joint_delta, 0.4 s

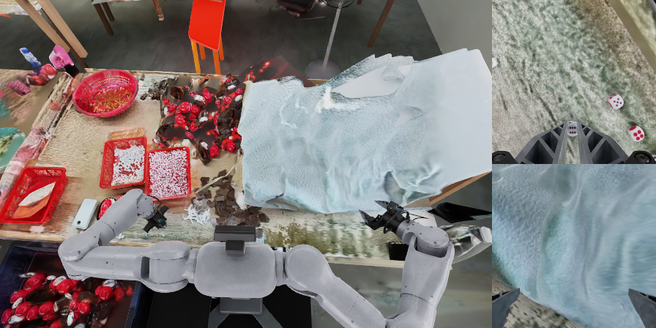R joints -5 40 -3 -97 60 10 63, 255 -508 302, 72 38 -58, 48 -88 2, 78. L joints 63 -4 -27 -98 8 -24 -58, 235 382 17, -14 -21 -97, -84 54 0, 7. Camera -102 -33 1264, 49 1 -87, 3 -100 0

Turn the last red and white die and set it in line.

L501517500481488513504493
